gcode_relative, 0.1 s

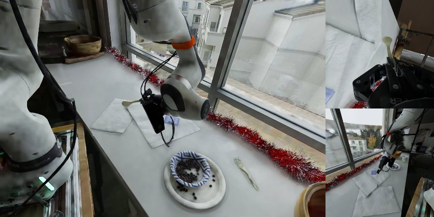R 393 177 129, -32 86 -39, -34 28 90, 11. Camera 179 -427 558, 38 71 -59, 90 -42 8

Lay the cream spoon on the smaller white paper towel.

G91 G1 X-5.9 Y6.5 Z-0.3 A1.3 B-3.9 C0.4 S0.0
